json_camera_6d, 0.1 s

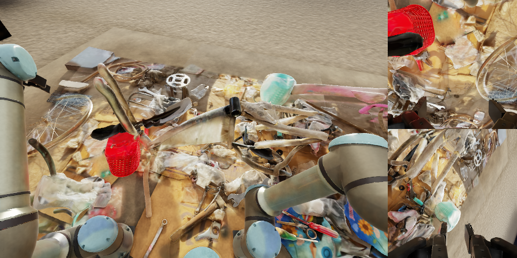R 580 -118 422, -23 -13 97, -37 -90 -21, 27. L -561 -141 636, 1 23 97, -100 -2 1, 88. Camera 960, 1 -65 -76
{"right": {"position": [0.580, -0.118, 0.422], "rotation": [-0.901, 0.406, -0.156, -0.371, -0.905, -0.210], "gripper": 0.027}, "left": {"position": [-0.561, -0.141, 0.636], "rotation": [-0.025, 0.974, -0.226, -1.000, -0.023, 0.011], "gripper": 0.088}}

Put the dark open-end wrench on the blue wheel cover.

{"right": {"position": [0.501, -0.143, 0.426], "rotation": [-0.873, 0.183, -0.453, -0.035, -0.949, -0.314], "gripper": 0.027}, "left": {"position": [-0.561, -0.141, 0.636], "rotation": [-0.025, 0.974, -0.226, -1.000, -0.023, 0.011], "gripper": 0.088}}
